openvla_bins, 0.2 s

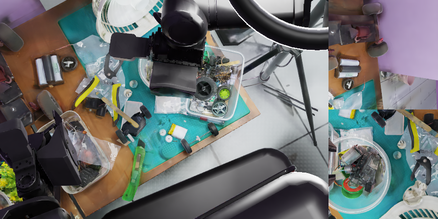R 24 -90 1132, 0 11 99, 12 -99 11, 28. L -284 20 1080, -27 -65 72, 94 -33 6, 105. Camera 1246, 0 -18 -98

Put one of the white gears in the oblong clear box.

118 165 129 124 129 141 71 128 128 128 128 128 128 255
